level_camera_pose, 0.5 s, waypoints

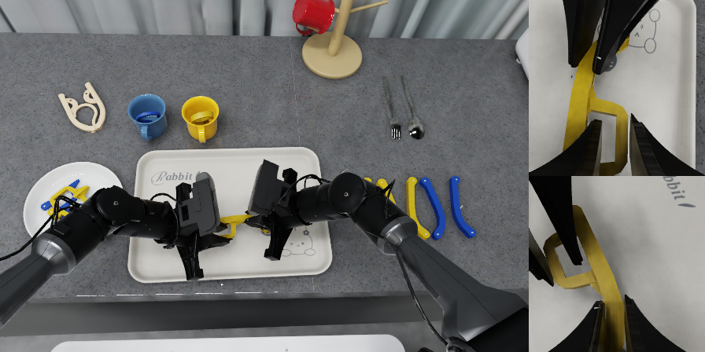R 18 680 263, -66 74 13, 22 2 98, 12. L -41 682 231, 67 73 14, 20 0 -98, 21. Camera 745, 5 89 46, 100 -6 0
R505670316434574513522502598012 L490671308567573514520500402021

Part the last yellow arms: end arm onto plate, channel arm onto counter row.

R505670316435575513522502597000 L490671307567573513519500402000
